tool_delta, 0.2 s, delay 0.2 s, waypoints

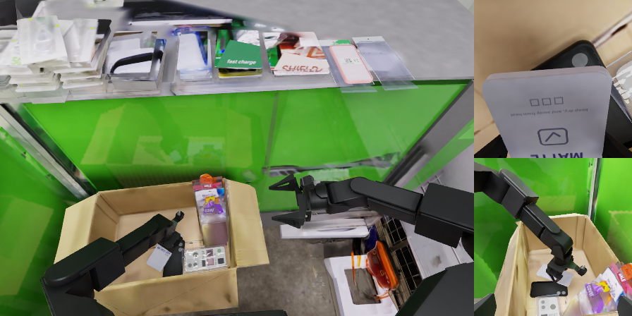R 124 662 305, -98 21 -2, -1 4 100, 89. L -244 1059 305, -5 99 -9, 86 0 -51, 69. Camera 1140, 3 83 56, 100 -3 0

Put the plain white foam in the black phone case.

R511504501499500496501 L496498493499501495495
